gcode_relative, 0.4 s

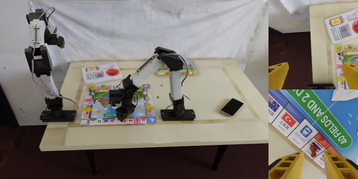R -34 -37 33, 12 13 -98, 75 -67 0, 33. L 270 389 329, 48 -1 -87, -3 -100 0, 94. Camera -917 -80 923, 79 -1 -61, -1 -100 0

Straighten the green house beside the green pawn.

T1 G91 G1 X-0.2 Y0.7 Z14.1 A0.2 B-0.1 C0.0 S34.7
